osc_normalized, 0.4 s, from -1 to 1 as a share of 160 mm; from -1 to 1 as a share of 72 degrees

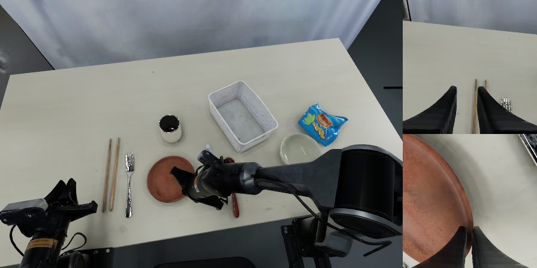R 159 10 43, 14 33 -93, -62 -71 -34, 4. L 181 291 177, 95 0 -31, 2 -100 8, 16. Camera -8 -2 718, 46 -6 -89, -14 -99 0

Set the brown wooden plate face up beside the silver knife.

[0.002, -0.003, 0.003, 0.005, -0.003, -0.002, 0.65, 0.000, 0.000, 0.000, 0.000, 0.000, 0.000, 0.66]
